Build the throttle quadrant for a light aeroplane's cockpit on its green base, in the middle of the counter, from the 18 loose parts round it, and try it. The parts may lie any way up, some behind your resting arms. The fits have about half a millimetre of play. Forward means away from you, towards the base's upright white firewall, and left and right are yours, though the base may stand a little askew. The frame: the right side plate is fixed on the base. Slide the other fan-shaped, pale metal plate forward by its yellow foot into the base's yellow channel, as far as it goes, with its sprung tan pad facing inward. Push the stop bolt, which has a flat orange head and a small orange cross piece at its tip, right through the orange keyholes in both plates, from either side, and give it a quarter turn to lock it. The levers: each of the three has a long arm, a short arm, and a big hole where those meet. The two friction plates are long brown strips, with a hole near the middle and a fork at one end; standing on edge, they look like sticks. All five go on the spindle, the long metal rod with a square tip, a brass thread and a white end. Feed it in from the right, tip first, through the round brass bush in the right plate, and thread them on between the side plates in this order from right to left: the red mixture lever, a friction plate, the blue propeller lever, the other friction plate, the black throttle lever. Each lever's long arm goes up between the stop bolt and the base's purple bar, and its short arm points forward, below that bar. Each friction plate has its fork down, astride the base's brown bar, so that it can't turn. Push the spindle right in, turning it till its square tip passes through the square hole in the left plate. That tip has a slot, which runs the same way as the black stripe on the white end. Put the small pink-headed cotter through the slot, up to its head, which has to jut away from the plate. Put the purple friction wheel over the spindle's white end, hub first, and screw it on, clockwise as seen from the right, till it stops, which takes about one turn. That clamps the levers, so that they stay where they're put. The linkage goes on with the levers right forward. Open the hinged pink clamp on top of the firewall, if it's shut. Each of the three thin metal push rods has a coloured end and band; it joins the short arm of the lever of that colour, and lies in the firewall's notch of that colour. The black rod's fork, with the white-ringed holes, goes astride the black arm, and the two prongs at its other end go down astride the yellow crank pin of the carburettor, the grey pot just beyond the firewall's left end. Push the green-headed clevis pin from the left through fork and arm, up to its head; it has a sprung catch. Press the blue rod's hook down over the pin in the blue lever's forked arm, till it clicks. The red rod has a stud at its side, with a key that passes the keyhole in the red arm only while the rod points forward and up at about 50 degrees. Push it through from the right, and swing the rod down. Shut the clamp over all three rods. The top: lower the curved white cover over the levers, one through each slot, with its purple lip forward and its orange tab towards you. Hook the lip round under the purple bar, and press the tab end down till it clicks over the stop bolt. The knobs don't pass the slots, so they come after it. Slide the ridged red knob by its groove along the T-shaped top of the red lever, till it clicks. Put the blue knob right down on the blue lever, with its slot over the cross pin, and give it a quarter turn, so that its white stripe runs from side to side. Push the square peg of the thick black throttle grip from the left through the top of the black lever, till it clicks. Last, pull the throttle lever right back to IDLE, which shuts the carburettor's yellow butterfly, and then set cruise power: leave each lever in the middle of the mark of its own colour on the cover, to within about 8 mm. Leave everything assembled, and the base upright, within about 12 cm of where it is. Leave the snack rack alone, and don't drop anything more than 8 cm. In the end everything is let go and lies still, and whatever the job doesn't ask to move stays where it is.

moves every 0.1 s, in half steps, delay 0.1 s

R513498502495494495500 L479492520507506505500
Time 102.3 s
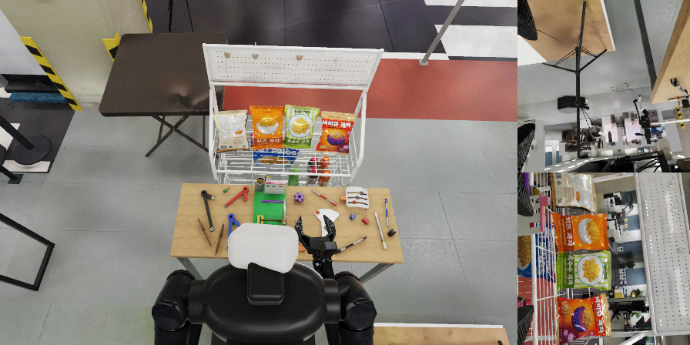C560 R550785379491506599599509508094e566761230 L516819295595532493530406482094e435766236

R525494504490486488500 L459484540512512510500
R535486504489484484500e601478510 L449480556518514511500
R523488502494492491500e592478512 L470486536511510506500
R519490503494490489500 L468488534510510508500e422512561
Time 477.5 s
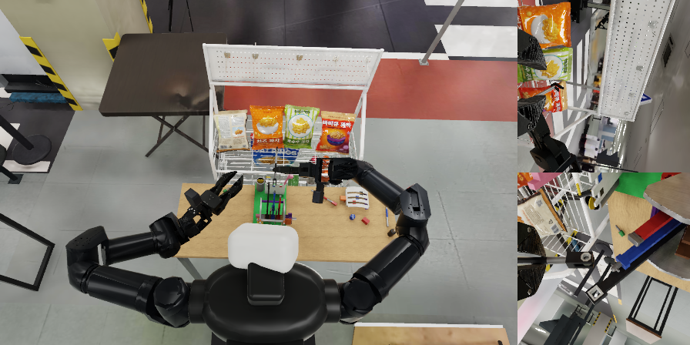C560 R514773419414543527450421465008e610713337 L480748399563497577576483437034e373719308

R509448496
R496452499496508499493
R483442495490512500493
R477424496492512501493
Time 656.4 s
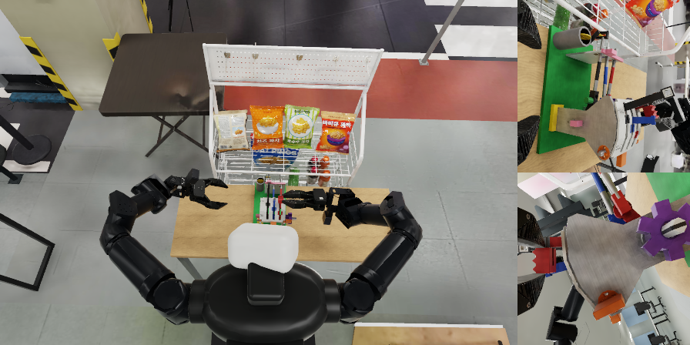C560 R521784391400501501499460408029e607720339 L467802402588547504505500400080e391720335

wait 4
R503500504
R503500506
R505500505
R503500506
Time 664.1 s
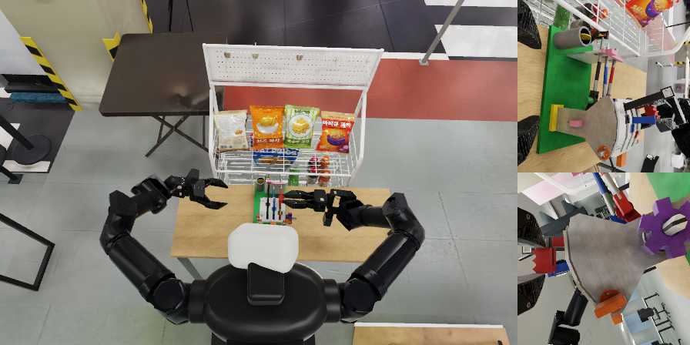C560 R521784391400501505495460409029e608719338 L467802402588547504505500400080e391720335

R501506514
R502508520
R502508520
R500500500500500500490
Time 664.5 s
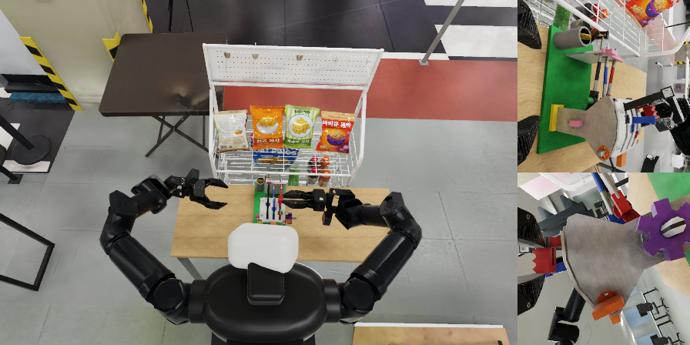C560 R521784391400500502498460408029e607720338 L467802402588547504505500400080e391720335

hold
hold
hold
hold
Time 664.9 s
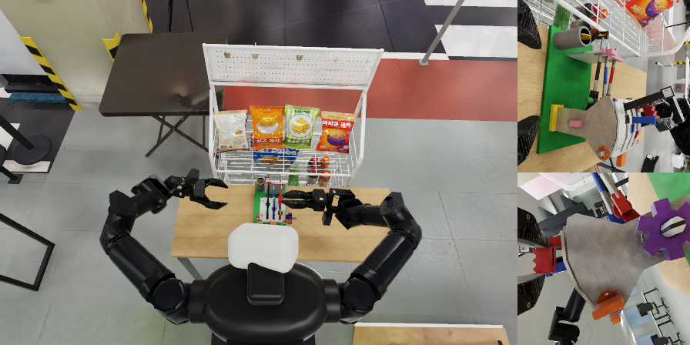C560 R521784391400500502498460409029e607720338 L467802402588547504505500400080e391720335

R500500498
R499498496
R499498496500500498490
R502496498501502496490
hold
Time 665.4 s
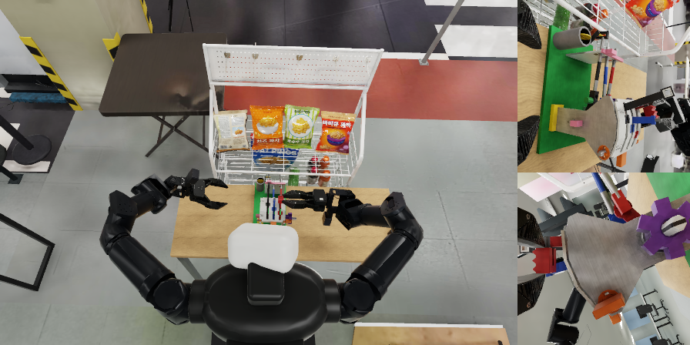C560 R521784391400501503496460409029e608719338 L467802402588547504505500400080e391720335

hold
hold
hold
R498504502
R499506508
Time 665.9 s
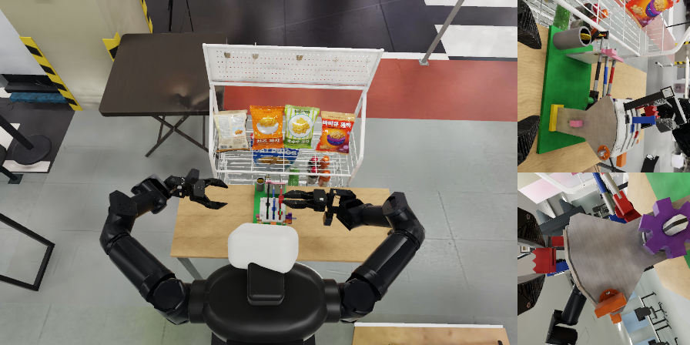C560 R521784391400502504495460408029e608718338 L467802402588547504505500400080e391720335

R500504510
R501504514
R502506520
R502506520
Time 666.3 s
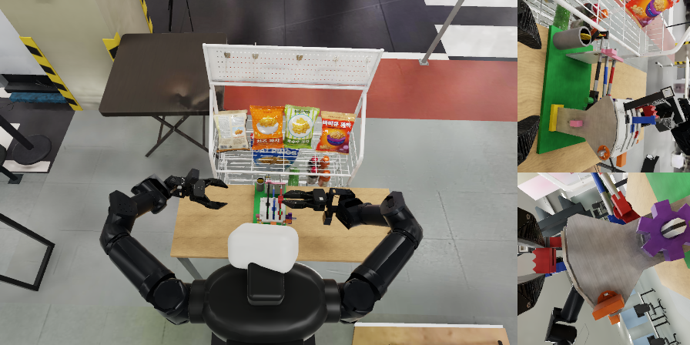C560 R521784391400502502498460408029e607719339 L467802402588547504505500400080e391720335

R500500500500500500490
hold
hold
hold
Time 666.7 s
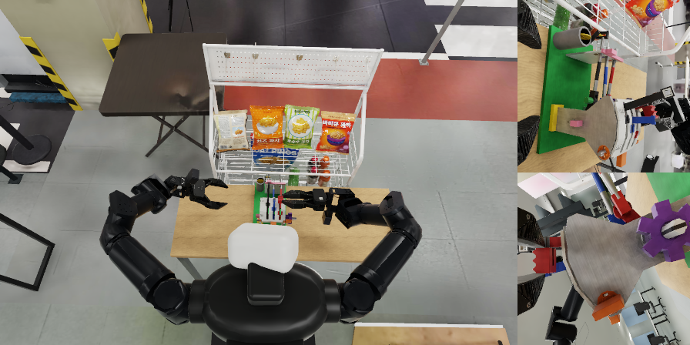C560 R521784391400501501499460408029e607720339 L467802402588547504505500400080e391720335

hold
R500500498
R499498496
R501498496500502500490
R504496497500504500490
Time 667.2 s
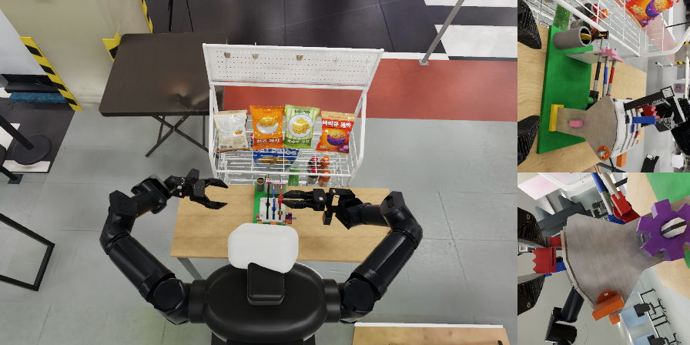C560 R521784391400502502497460408029e607719338 L467802402588547504505500400080e391720335

R502496498
hold
hold
hold
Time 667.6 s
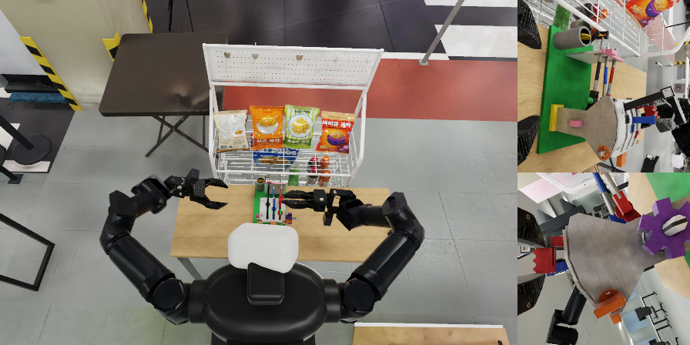C560 R521784391400502504496460408029e608719338 L467802402588547504505500400080e391720335

R498502502
R499504508
R499504508
R500506512
R503508518
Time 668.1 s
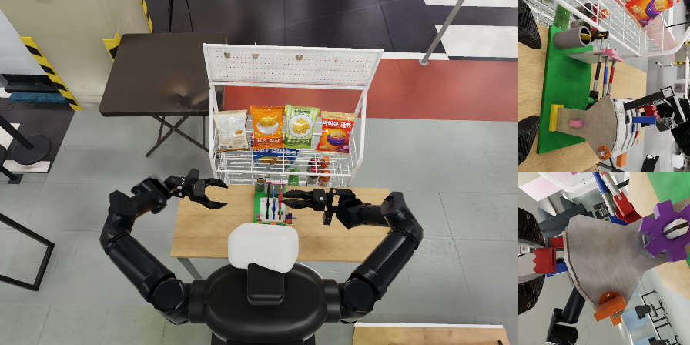C560 R521784391400501502497461408029e607719339 L467802402588547504505500400080e391720335

R503508518
R500500500500500500490
hold
hold
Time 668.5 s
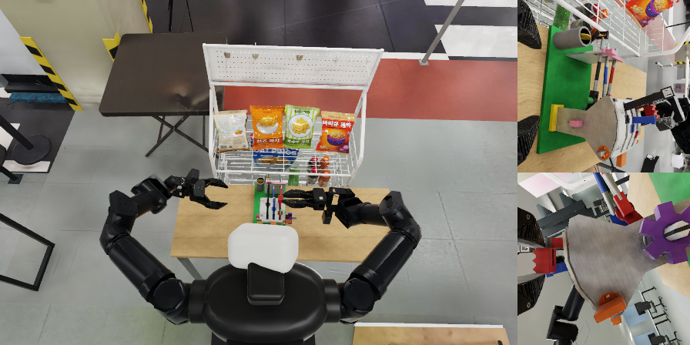C560 R521784391400501501499461408029e607720339 L467802402588547504505500400080e391720335

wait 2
R503502504
R505504505
R505504503
R503504504
